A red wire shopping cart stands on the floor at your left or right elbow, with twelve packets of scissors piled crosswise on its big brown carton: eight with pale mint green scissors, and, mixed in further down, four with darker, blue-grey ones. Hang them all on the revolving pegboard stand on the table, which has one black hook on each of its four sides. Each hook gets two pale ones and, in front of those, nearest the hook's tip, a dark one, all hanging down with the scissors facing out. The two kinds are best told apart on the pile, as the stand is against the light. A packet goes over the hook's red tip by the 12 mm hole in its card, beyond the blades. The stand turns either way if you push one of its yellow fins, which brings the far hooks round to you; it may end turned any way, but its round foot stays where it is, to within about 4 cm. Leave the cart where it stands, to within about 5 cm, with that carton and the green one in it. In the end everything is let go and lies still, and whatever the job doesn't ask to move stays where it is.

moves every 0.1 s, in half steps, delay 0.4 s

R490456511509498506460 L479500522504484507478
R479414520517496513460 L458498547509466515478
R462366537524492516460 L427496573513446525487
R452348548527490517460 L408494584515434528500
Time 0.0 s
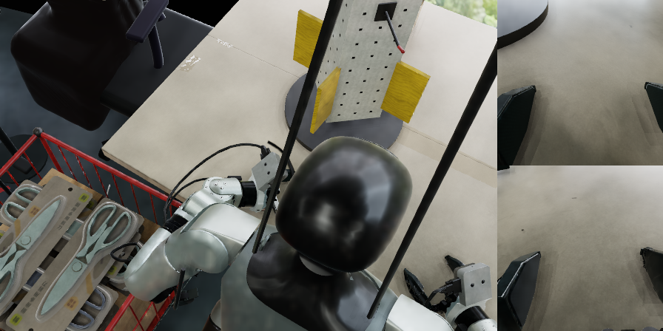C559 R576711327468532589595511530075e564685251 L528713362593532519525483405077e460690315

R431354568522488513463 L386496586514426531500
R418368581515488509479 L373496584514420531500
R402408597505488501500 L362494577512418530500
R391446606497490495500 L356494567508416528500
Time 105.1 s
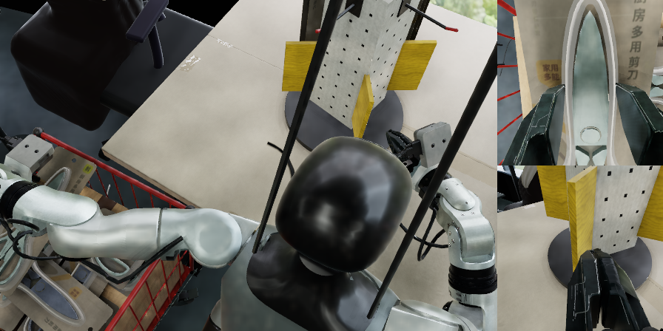C559 R557674371459518589591500542000e581685293 L412698358521589540588501452037e442649317

L615370566563518461490
L626376552561522462490
L633382545560524461490
L650408535559526459490
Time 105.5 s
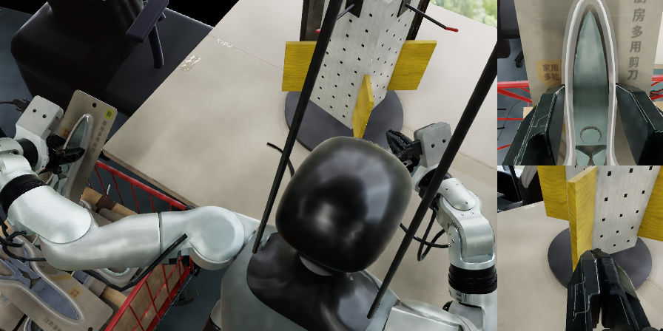C559 R557674371459518589591500542000e581685293 L431677375543559568585500447037e443646311

L660430529557526458490
L669460519549526461490
L673480514539526464490
L670490506530524468490
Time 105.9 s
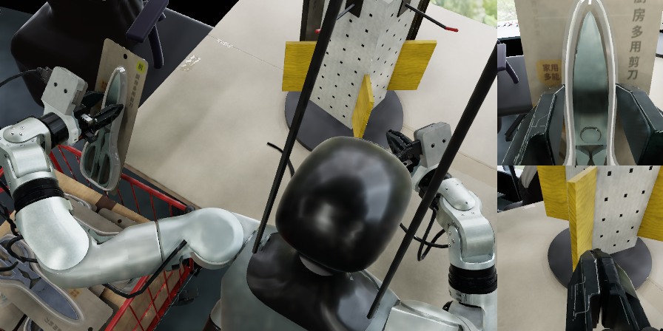C559 R557674371459518589591500542000e581685293 L450662383559527576579500438037e443651307

L672492501526522470490
L671488492521520478490
L673482484521520480490
L655476473517518485490
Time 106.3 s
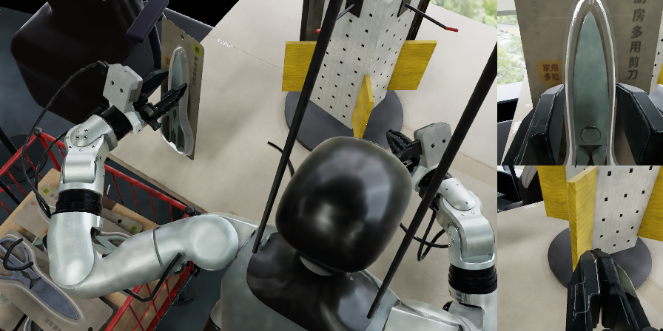C559 R557674371459518589591500542000e581685293 L479657388572493569570499428037e444663310

L638476469513516487490
L607478468509512492490
L586478468509510495490
L548484475507506496490
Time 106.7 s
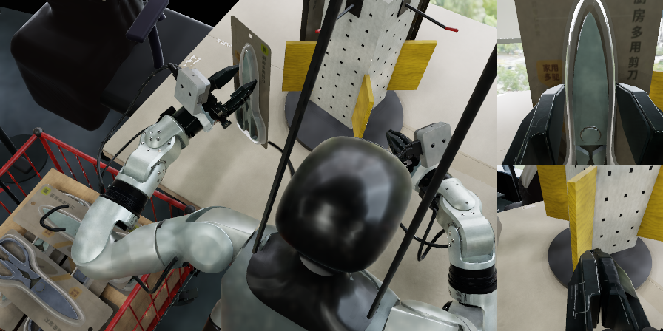C559 R557674371459518589591500542000e581685293 L507655388576476560562498421037e446671320

L525486483506506499490
L509486488506504499490
L505482490508504498490
L505482490507502496490
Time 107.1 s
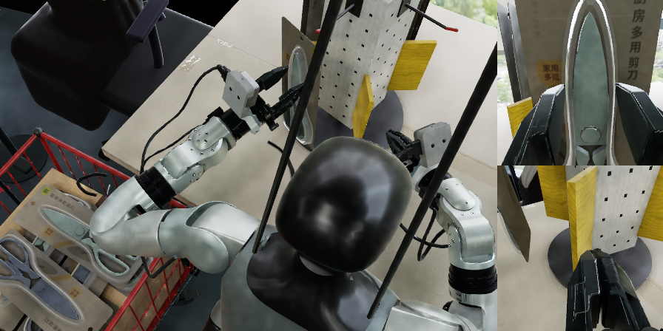C559 R557674371459518589591500542000e581685293 L522653385579473556557499418037e449674329

L505480490507502496490
L504482491507502496490
L503488493
L500492496
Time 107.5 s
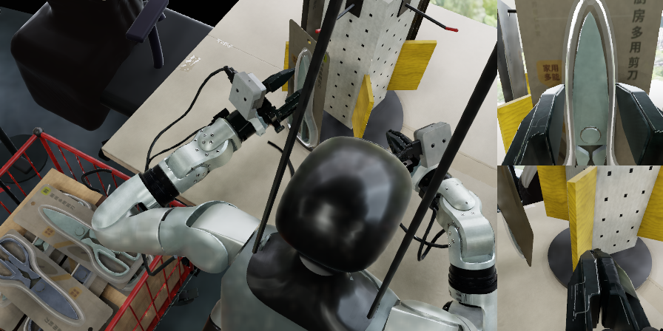C559 R557674371459518589591500542000e581685293 L523654384579474555557499418037e450674331

L499494498
hold
hold
hold
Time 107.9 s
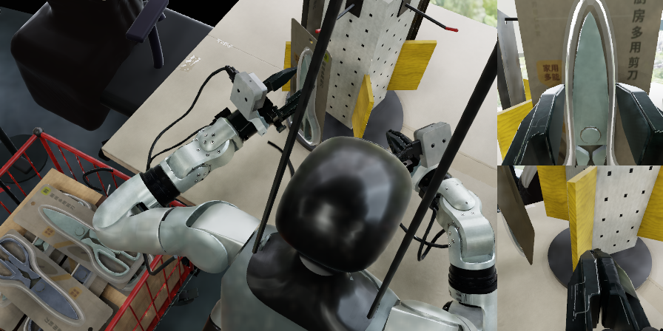C559 R557674371459518589591500542000e581685293 L524652383579471554556500417037e450674331

hold
L501500506
L505496511
L505498511
L507504512
L507508515
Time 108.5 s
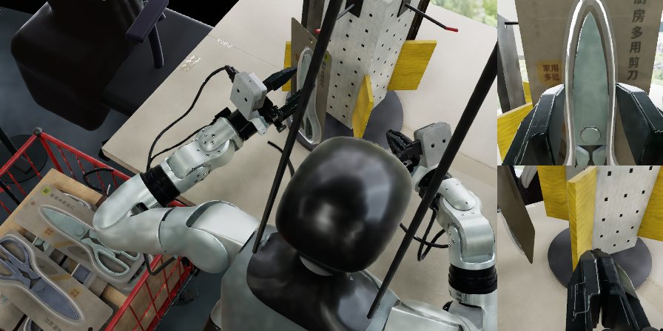C559 R557674371459518589591500542000e581685293 L523651383579471554556501417037e450675331

L507508515
L507510515
L509512515
L509510511
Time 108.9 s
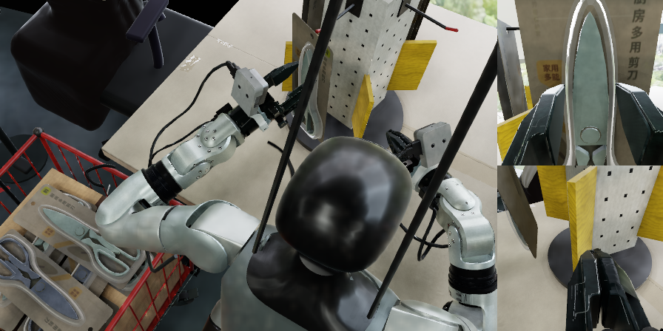C559 R557674371459518589591500542000e581685293 L524650385579469553556502417037e451675333

L509512511
L510512513
L509508511
L509510511498496504490
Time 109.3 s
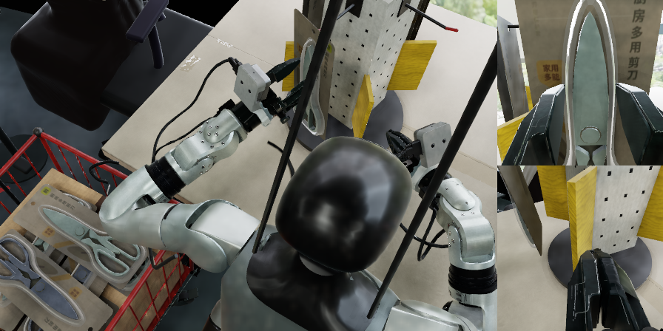C559 R557674371459518589591500542000e581685293 L525651387579470554557500418037e452675335

L511512510496494505490
L511510510497494507490
L512510509497492507490
L513510511499492505490
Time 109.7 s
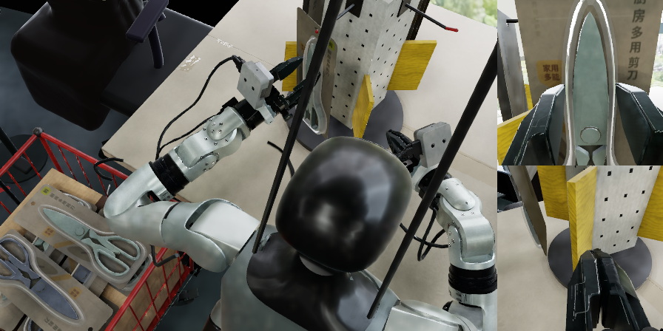C559 R557674371459518589591500542000e581685293 L526652389579470554557500418037e453675337

L512508509498494504490
L512508509497494507490
L512506512497492507490
L513506511497492507490
